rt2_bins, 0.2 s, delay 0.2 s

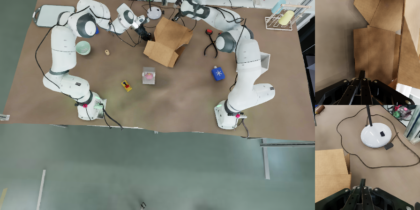R 743 -85 75, 14 53 -84, 90 -42 -11, 0. L 539 89 30, -30 -65 -70, -30 -63 72, 0. Camera -317 -10 1201, 26 1 -97, 6 -100 1

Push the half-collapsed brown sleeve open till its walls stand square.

0 128 128 128 128 128 128 255 128 128 124 128 128 128 255
